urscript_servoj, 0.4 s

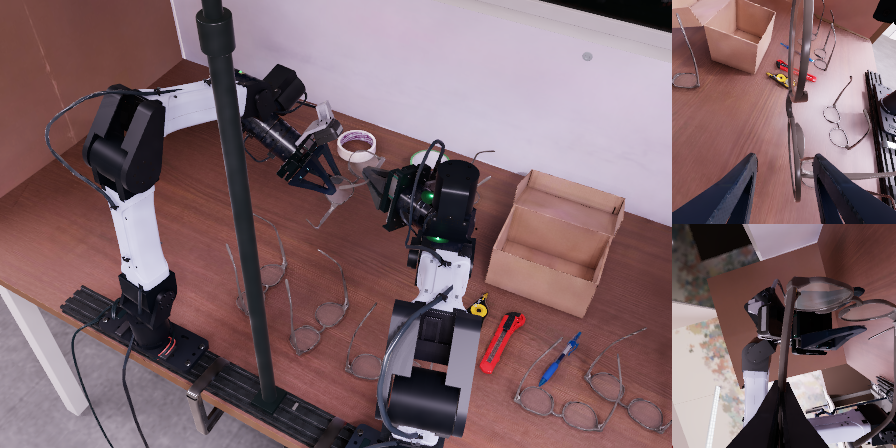R joints 16 68 41 21 -53 101, 286 -21 315, 34 94 -6, -28 4 -96, 3. L joints -7 95 75 -53 55 51, 325 71 222, 7 -84 -54, -93 -25 26, 40. Camera -430 -374 1021, 60 35 -72, 50 -87 0
servoj([0.2808, 1.1816, 0.7115, 0.3696, -0.9290, 1.7612]) # right
rq_move(247) # right
servoj([-0.1306, 1.6575, 1.3135, -0.9196, 0.9639, 0.8815]) # left
rq_move(146) # left

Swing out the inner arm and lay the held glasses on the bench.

servoj([0.2824, 1.2139, 0.7411, 0.3243, -0.9108, 1.7600]) # right
rq_move(255) # right
servoj([-0.0237, 1.6785, 1.4277, -1.1523, 0.9887, 1.0746]) # left
rq_move(145) # left
